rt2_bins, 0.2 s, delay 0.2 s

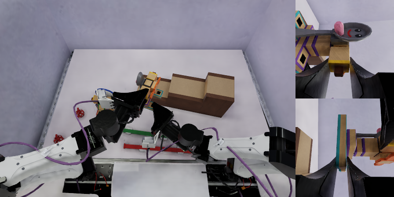R 214 22 218, 65 76 1, -1 -1 100, 15. L 223 59 306, 93 -37 -1, -1 -5 100, 31. Camera -110 32 836, 51 2 -86, 1 -100 -2

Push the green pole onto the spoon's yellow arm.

0 128 128 128 128 128 128 87 128 128 128 128 128 128 255
